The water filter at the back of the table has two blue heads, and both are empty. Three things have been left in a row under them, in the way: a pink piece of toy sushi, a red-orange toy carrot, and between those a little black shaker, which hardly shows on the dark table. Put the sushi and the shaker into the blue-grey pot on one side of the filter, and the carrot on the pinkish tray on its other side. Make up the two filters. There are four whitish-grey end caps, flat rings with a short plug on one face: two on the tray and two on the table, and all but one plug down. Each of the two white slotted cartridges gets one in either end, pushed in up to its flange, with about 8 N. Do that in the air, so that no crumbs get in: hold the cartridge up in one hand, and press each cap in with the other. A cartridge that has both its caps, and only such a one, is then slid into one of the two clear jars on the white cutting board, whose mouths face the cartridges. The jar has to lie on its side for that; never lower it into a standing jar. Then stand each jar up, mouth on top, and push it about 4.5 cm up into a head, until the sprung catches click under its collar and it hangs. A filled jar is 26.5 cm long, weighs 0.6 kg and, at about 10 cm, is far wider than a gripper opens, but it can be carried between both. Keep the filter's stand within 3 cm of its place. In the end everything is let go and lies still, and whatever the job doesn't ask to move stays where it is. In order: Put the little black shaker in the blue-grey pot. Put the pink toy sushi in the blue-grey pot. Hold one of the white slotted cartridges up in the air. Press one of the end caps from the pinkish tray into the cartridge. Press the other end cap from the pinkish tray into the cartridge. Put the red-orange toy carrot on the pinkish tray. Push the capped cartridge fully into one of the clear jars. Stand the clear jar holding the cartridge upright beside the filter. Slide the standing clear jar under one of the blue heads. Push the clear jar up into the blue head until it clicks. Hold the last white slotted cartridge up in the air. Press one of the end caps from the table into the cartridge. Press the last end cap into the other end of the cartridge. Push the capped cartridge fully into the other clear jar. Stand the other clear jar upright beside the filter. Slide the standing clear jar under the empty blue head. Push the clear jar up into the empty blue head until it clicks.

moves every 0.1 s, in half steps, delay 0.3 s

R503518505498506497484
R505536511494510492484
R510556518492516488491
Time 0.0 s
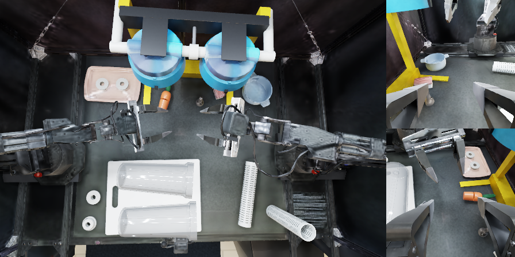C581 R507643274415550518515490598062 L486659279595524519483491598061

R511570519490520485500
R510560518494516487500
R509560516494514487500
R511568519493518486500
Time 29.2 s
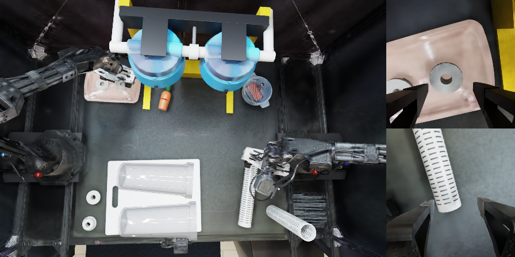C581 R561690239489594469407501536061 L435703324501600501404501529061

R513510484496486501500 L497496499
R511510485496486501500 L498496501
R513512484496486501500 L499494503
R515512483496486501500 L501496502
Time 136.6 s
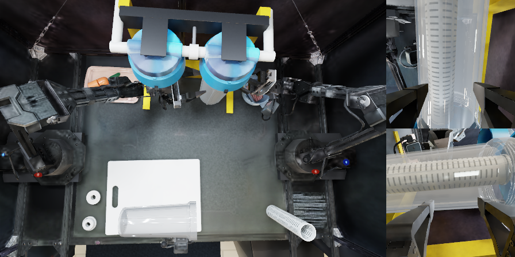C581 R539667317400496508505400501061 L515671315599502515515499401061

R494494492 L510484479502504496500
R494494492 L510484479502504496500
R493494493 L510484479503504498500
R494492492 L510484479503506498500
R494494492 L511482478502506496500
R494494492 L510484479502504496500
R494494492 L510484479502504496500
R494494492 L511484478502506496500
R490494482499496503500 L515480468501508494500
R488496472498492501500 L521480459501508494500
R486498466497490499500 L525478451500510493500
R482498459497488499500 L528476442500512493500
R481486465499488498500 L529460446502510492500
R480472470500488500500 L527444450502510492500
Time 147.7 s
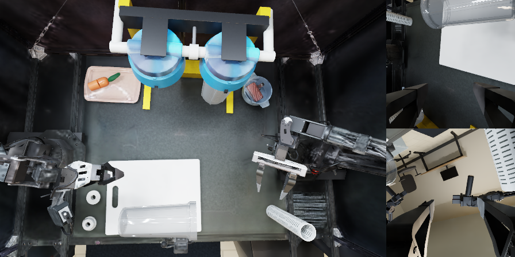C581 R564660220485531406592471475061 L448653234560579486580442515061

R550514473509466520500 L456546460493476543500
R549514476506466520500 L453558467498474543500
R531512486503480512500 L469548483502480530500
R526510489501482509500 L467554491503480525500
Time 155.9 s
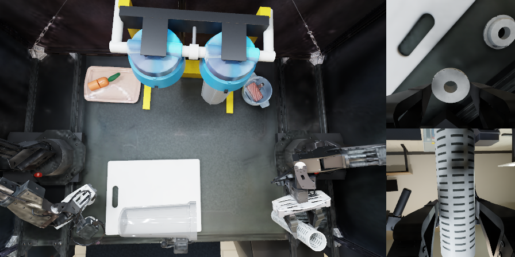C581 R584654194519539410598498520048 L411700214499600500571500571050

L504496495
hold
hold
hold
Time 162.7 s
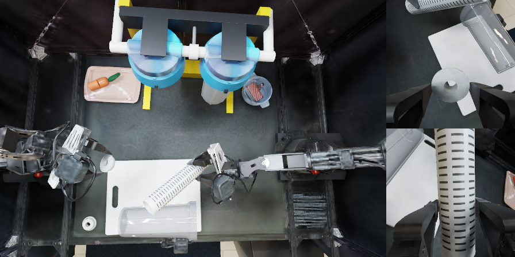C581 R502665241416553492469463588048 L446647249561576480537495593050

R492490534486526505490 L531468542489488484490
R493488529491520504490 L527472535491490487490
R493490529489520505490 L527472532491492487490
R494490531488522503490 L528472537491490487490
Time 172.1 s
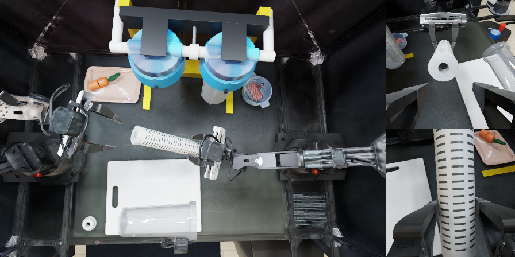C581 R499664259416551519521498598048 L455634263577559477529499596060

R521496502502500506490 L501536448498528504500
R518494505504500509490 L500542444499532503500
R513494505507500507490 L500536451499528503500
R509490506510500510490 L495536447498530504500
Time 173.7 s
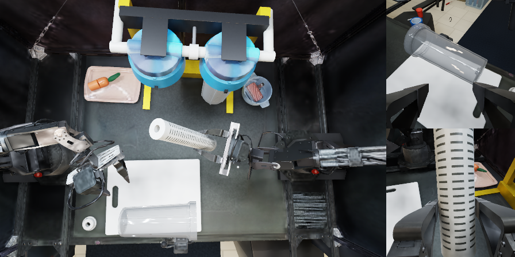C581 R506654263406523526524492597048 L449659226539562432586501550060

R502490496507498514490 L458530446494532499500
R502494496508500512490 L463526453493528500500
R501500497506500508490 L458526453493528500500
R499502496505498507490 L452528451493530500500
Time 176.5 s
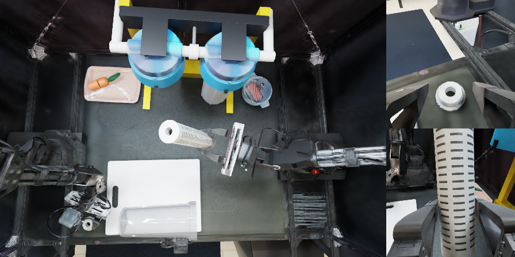C581 R507649263404507527526489596048 L409701189467550420592500461060

L502508499
L502510499
L500506500
hold
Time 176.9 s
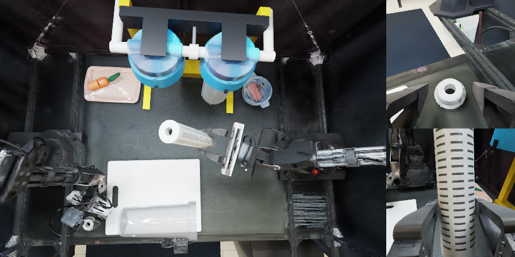C581 R507649263404507527526489596048 L409704189466550420592500461060

L500494500
L500494500
L500494500
L500494500
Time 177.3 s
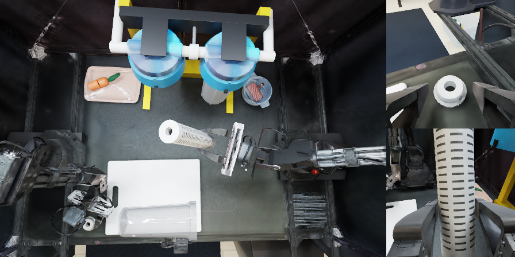C581 R507649263404507527526489596048 L409705189467550420592500461060

L500494500
L500496500
hold
hold
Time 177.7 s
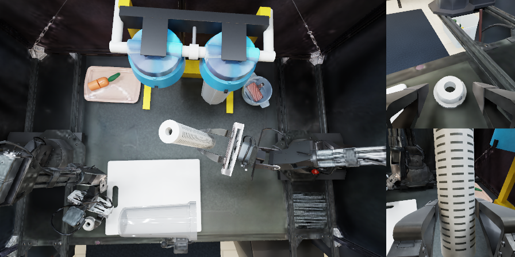C581 R507649263404507527526489596048 L409705189466550420592500461060

hold
L501502497
L498508494
L496514491
L490520490
L490518490
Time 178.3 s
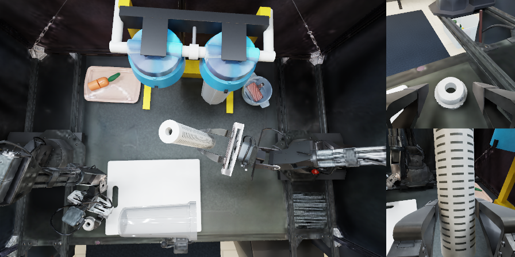C581 R507649263404507527526489596048 L409705189467549419592498461060

L493518493
L494520495
L495516496
L498516497
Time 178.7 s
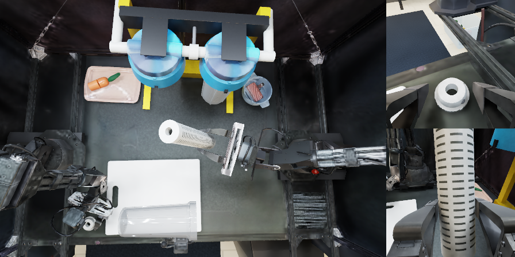C581 R507649263404507527526489596048 L408707187467549419592498462060

L498516497
L498514497
L496510498
L497508499
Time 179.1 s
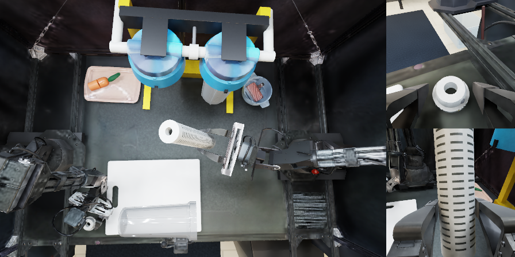C581 R507649263404507527526489596048 L408709187467549419592499462060

L497506499
L499506498
L499504498
L499502498501502502473
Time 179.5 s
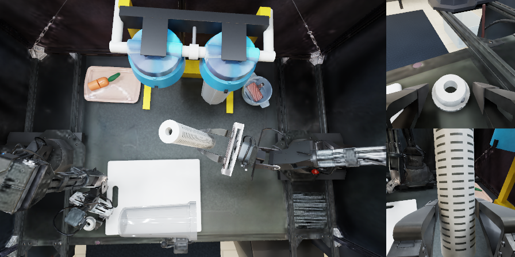C581 R507649263404507527526489596048 L408710187467549419592499462060

L498502501501502502473
L498502501503500501483
L498502501501500502483
L498502501501500502483
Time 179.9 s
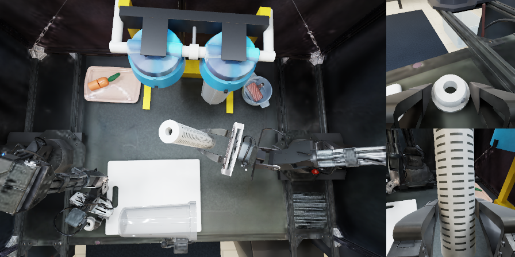C581 R507649263404507527526489596048 L408710186467549420592499461050

hold
hold
hold
hold
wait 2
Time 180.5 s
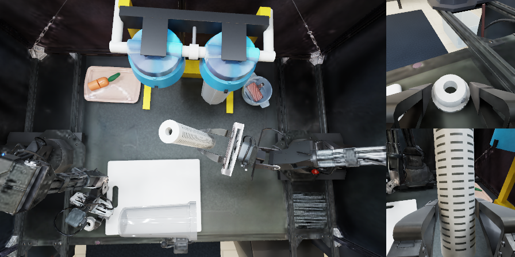C581 R507649263404507527526489596048 L408710186466549420592499461050

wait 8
L498492501
L498484501
L498464501
L500444500
L501424502
L499412503
L505408504495500496490
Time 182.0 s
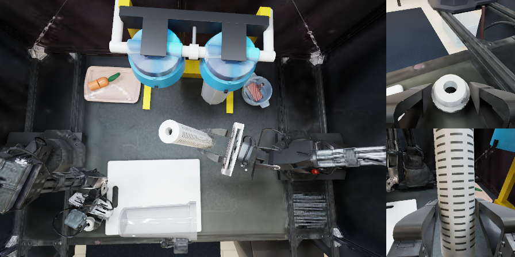C581 R507649263404507527526489596048 L408706187466551421592501461050

L514408503492496496490
L528416502489488495490
L544424497485482493490
L563436496480472492490
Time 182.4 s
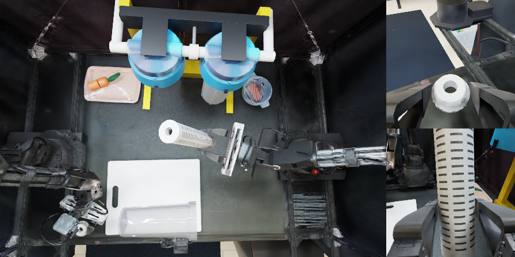C581 R507649263404507527526489596048 L408691187466550420592501461050

L577442496477466491490
L588446501475460493490
L590448504476460490490
L564462505483472492490
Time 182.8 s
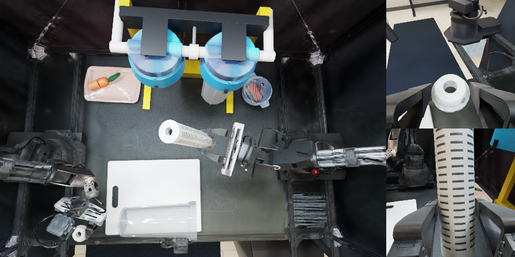C581 R507649263404507527526489596048 L416681187479544413597496475050

L564464512483472492490
L573462518482466491490
L559468515484472491490
L559468523484470491490
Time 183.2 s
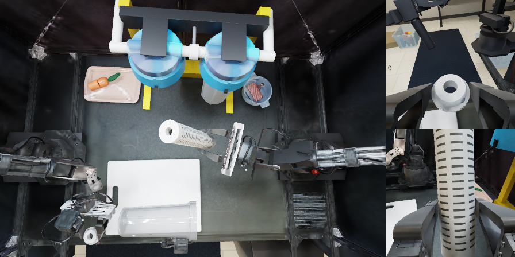C581 R507649263404507527526489596048 L427675187497535406599491493050

L568466529484466491490
L554472526487472495490
L559472533485470493490
L563470539484466491490
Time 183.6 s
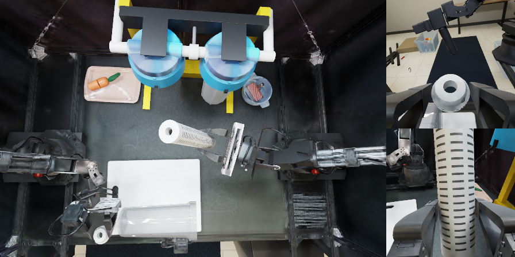C581 R507649263404507527526489596048 L437670190515526405599488512050

L553476534488472493490
L554478540488470493490
L560476549485466493490
L551480543489470495490
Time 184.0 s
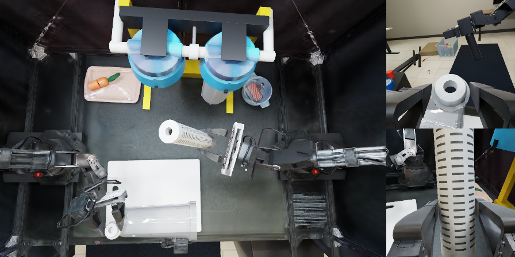C581 R507649263404507527526489596048 L446667195531519407595487529050

L551482550489470495490
L555482559488466493490
L548484552491470494490
L547486558489468495490
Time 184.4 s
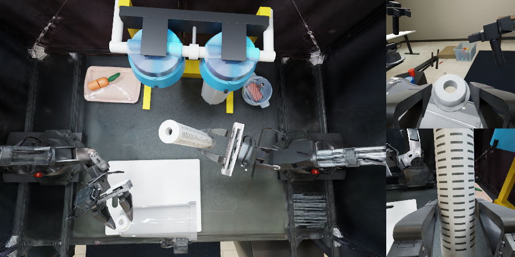C581 R507649263404507527526489596048 L454664201546513412589487544050

L548488566489464495490
L541490559492470496490
L540492565492468496490
L541492574492464496490
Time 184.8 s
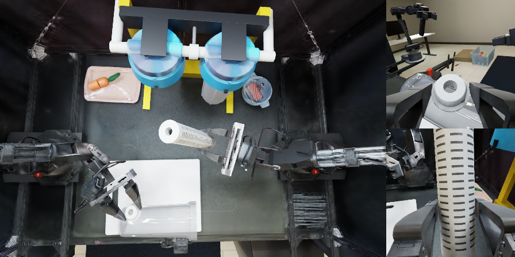C581 R507649263404507527526489596048 L462662211562508422579488561050

L536494567492468496490
L533498572493468497490
L533498579493466497490
L527498571495470496490
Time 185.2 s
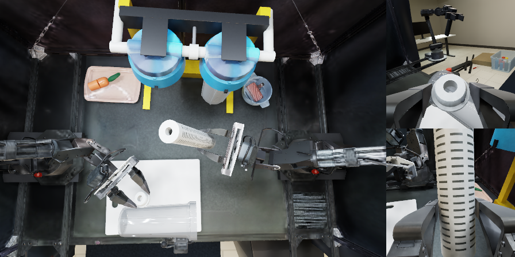C581 R507649263404507527526489596048 L469662221575504434566490574050

L523502576493468497490
L522506582494466499490
L519506577496468498490
L515508579496466498490
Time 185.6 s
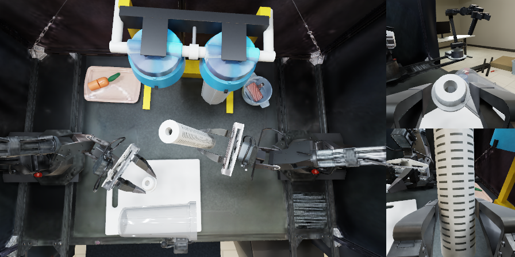C581 R507649263404507527526489596048 L473663232585502447553493585050

L513512586496464501490
L511510580497468499490
L506512576498470501490
L503512568498472501490
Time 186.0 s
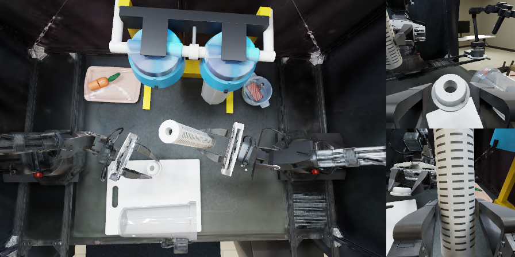C581 R507649263404507527526489596048 L476665244593502464536497593050

L501512562498476501490
L499510554500478500490
L499508544500482500490
L499502537499486498490
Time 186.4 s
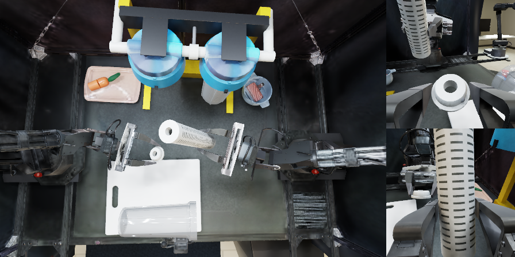C581 R507649263404507527526489596048 L477668255598503478522499598050

L498502533501488497490
L497502531502488499490
L498500528502490499490
L498502528500490500490
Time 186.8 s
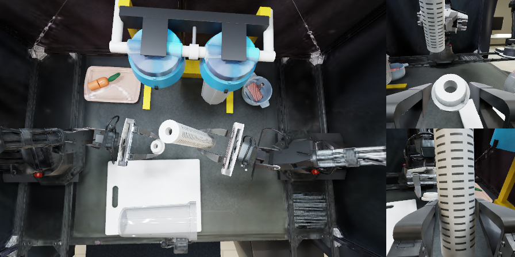C581 R507649263404507527526489596048 L477670260599504485515500599050

L498500528502490499490
L497502524502490499490
L496498519502494499490
L497496514
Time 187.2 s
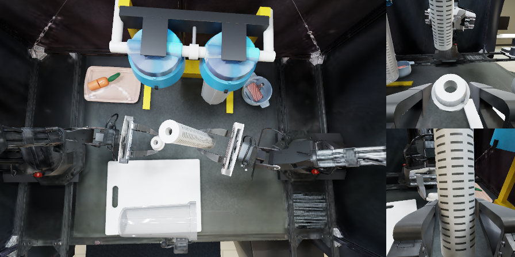C581 R507649263404507527526489596048 L477671263599505489511501599050

L498496511
L498496511
L498494511
L498494508
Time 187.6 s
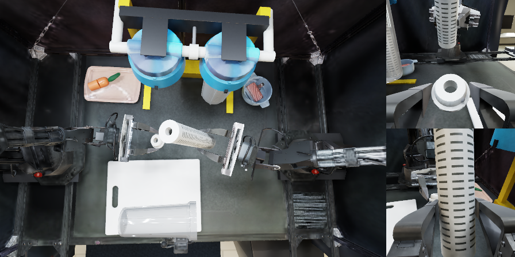C581 R507649263404507527526489596048 L477671264599506491509500600050

L499496506
L499496503
hold
hold
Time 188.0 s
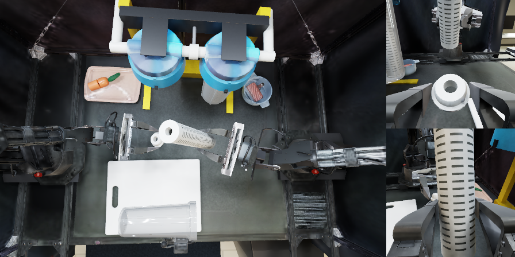C581 R507649263404507527526489596048 L477671265600505492508500600050

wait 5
R483496500
R464494500
R439488503
R424484509
R441486509
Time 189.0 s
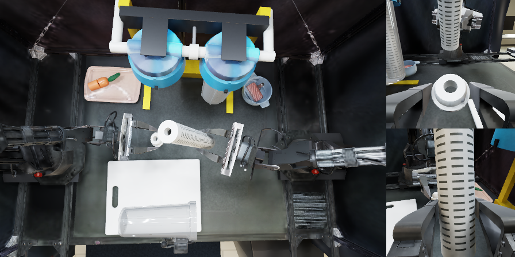C581 R505650263404507526525489596048 L477670265600505492508500600050

R439484513499504503490
R429480513
R441484514
R438482516
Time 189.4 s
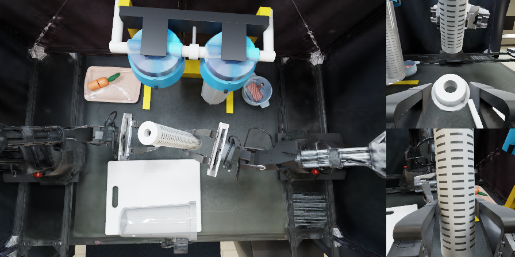C581 R493648263404507526525489596048 L477670265600505492508500600050

R429480517501502504490
R443480515
R441484516
R435486515
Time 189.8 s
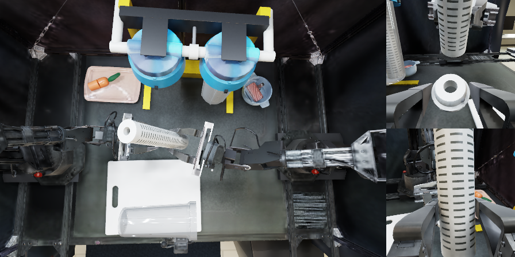C581 R482647263404507526525490596048 L477670265600505492508500600050

R451486514
R457490512
R459492514
R466492514
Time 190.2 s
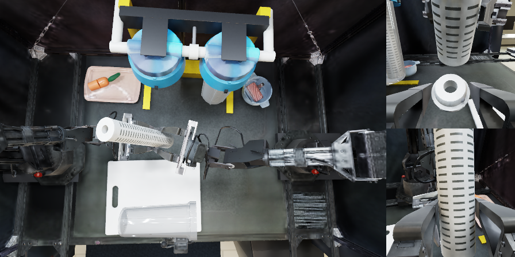C581 R472647264404506526525489596048 L477670265600505492508500600050

R471494515
R474494515
R476494514
R480492514
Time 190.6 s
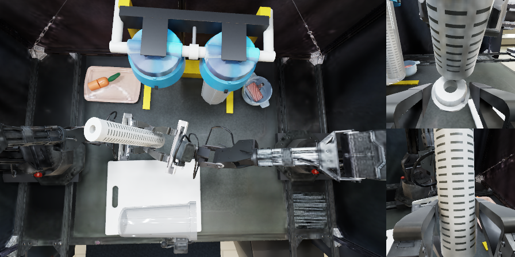C581 R466649264404507526525489596048 L477670265600504492508500600050

R486492512
R492494513499502506490
R493492512499502506490
R498492511
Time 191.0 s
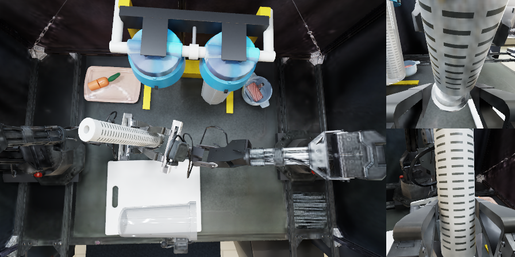C581 R463651265404507526525489596048 L477670265600505492508500600050

R501492509
R503490508
R503490508
R503488508
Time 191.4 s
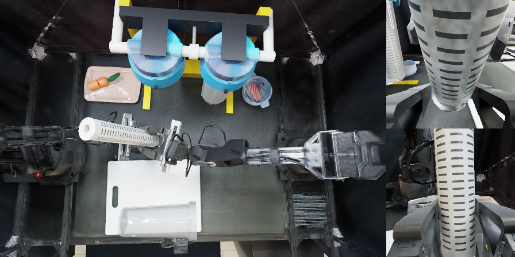C581 R462653265404506526525489596048 L477671265600505492508500600050

R503490508
R503492508
R503492508
R502490506
R502490503
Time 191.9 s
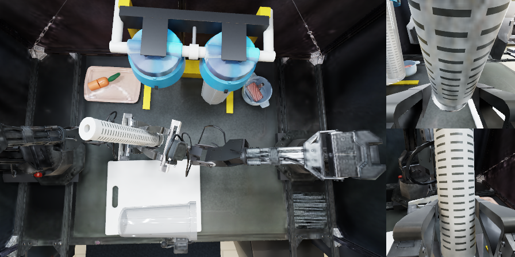C581 R462653265404506526525489596048 L477670265600505492508500600050

R502490503
R501492502
R501490502
R501490502
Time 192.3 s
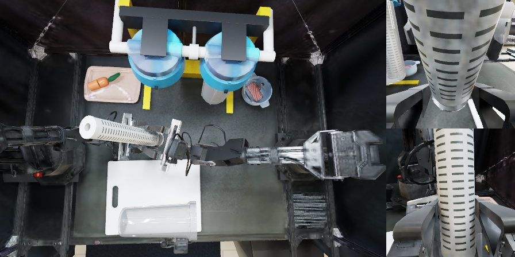C581 R462653266404506527526489596048 L477670265600505492508500600050

R501492502
hold
hold
hold
L497496499
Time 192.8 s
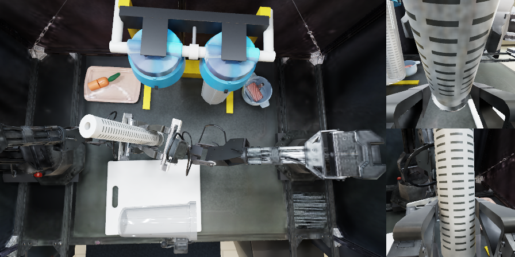C581 R462652266404505527526490596048 L477670265600505492508500600050

L496492501501498502490
L494490499
L494490499
L495496496
L495498496
L493498497
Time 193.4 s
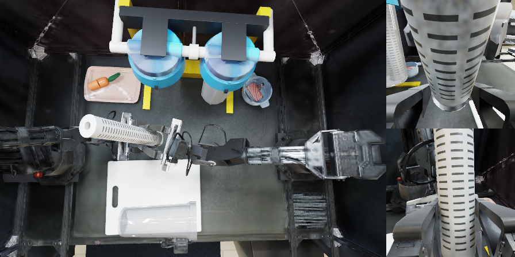C581 R462651266404505527526490596048 L476668266600504493507498600050

L493498497
R500506500497502499490 L493494500
R501516502495502496490 L494486502497500499490
R503520501497502495490 L495480503
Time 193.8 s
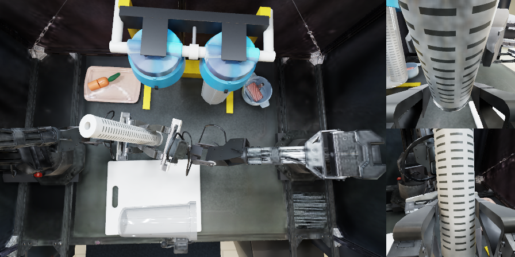C581 R462651266404505527526490596048 L476667266600505493507498600050

R502528499497500492490 L496476505498498497490
R502534499496500491490 L496474505
R503536498496500491490 L496478505498498494490
R503538498496500491490 L499480506498498494490
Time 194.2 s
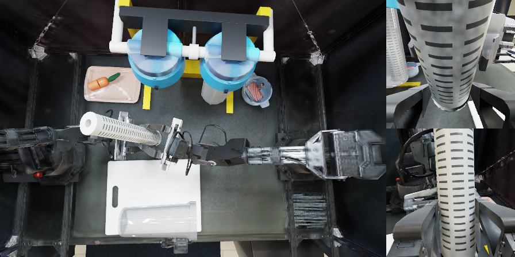C581 R463651267404506528528491596048 L475666266600505493507500600050

R503544498495500489490 L500480507498498494490
R502544496495500489490 L499480506500498493490
R502542496496500491490 L499482506500498493490
R502538496499498491490 L501484504501498494490
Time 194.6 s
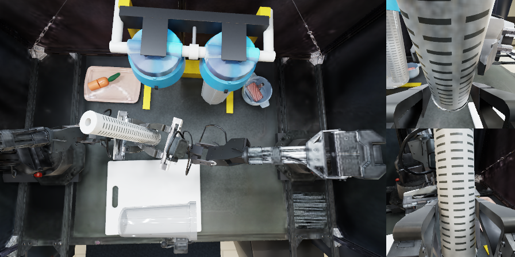C581 R463651267404506528528492596048 L475665266600505493507501600050

R501530494500498493490 L499490503
R501528494500498493490 L498492501502500496490
R499528496 L498492501
R501530494498498494490 L498492501
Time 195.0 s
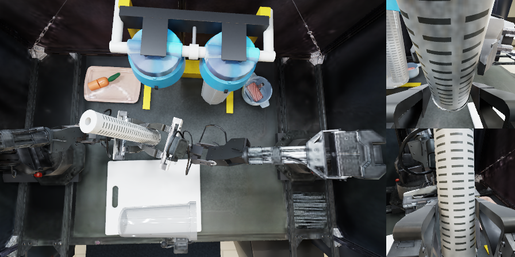C581 R463651267404506528528492596048 L475665266600505493506501600050

R501530494498498494490 L500492500
R501532494498500494490 L498494501
R501532494498500494490 L499492503
R501532494500498493490 L500494500
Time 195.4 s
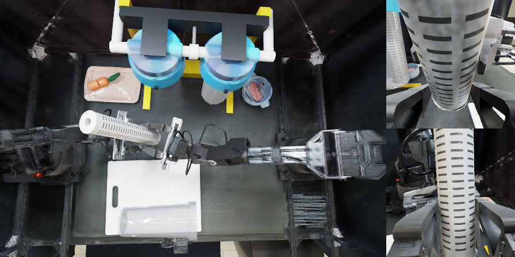C581 R463651267404505528528492596048 L475664266600505493507500600050

R499530496498500494490 L500494500
R502530499498500494490 L501494502
R502528499498500494490 L499496503
R502528499498500494490 L500496500
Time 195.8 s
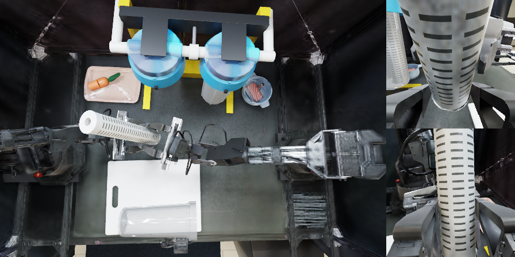C581 R463650267404505528528492596048 L474664266600504493507500600050

R502530499498500494490 L501496502
R502528499498500494490 L500496500
R502530499497500492490
R502528499498500494490
R502530499497500492490
R502530499497500492490
R501530497497500492490
R502530499498500494490
R502526499498500494490 L500498500500500500514
R500522500 L500500500500500500511
R500512500501500497490 L500502500500500500508
R497486499 L501520497500500507500
